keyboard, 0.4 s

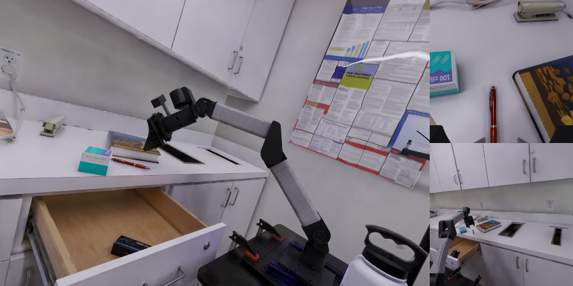R -189 173 727, -76 65 5, -12 -21 97, 40. Camera 259, 4 12 99, 95 -31 0

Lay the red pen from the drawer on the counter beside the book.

esc
